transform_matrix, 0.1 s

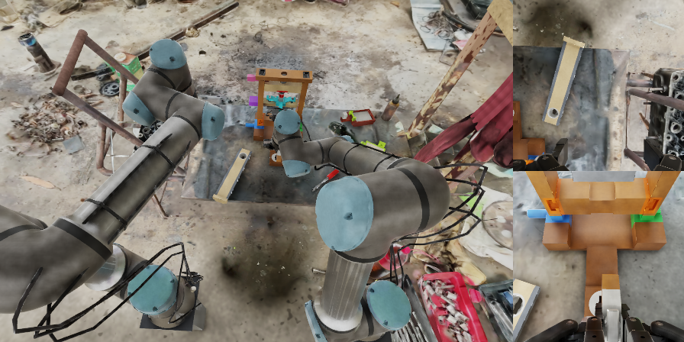R 561 -27 98, 36 -1 -93, -2 -100 0, 19. L 488 270 303, 20 0 -98, -3 100 -1, 82. Camera -135 47 1015, 54 1 -84, 6 -100 2
right matrix: 0.932 -0.019 0.362 0.561 -0.017 -1.000 -0.009 -0.027 0.362 0.002 -0.932 0.098; gripper: 0.019
left matrix: -0.979 -0.030 0.202 0.488 -0.031 1.000 0.000 0.270 -0.202 -0.006 -0.979 0.303; gripper: 0.082

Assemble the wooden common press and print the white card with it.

right matrix: 0.935 -0.001 0.354 0.563 -0.001 -1.000 0.000 -0.020 0.354 0.000 -0.935 0.095; gripper: 0.000
left matrix: -0.979 -0.030 0.201 0.488 -0.031 1.000 0.000 0.270 -0.201 -0.007 -0.980 0.303
